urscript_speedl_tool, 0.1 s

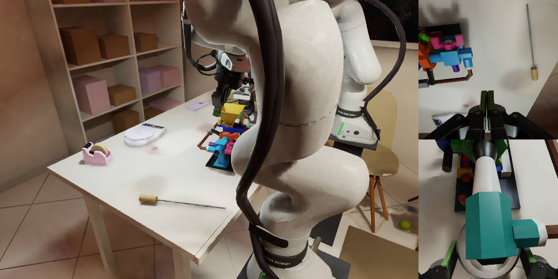R 150 598 1208, -26 72 -65, -93 -1 37, 78. L 25 359 856, -21 98 1, -40 -7 -91, 0. Camera 642, 0 48 88, 100 1 0

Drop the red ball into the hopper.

speedl(in_tool([0.000, 0.000, 0.000, 0.00, 0.00, 0.00]), a=5) # right
rq_move(144) # right
speedl(in_tool([0.000, 0.000, 0.000, 0.00, 0.00, 0.00]), a=5) # left
rq_move(254) # left
